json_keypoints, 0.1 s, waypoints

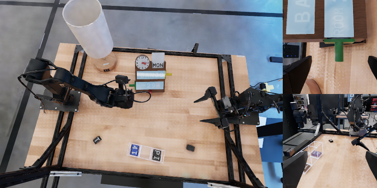R -57 -213 223, -26 96 -9, 97 26 -2, 80. L 87 119 82, 68 -37 -63, -70 -5 -72, 80. Camera -241 29 905, 34 2 -94, 7 -100 0
{"right": {"points": [-25.7, -328.9, 234.0, -105.0, -226.4, 223.8, -8.6, -200.6, 222.3]}, "left": {"points": [5.2, 164.0, 158.1, 51.9, 116.4, 46.5, 121.4, 121.8, 118.0]}}

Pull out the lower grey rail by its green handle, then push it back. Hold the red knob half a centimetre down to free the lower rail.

{"right": {"points": [-25.2, -313.0, 247.6, -94.3, -205.6, 223.5, 3.9, -188.1, 226.5]}, "left": {"points": [5.0, 163.8, 158.3, 51.9, 116.1, 46.9, 121.2, 121.6, 118.5]}}
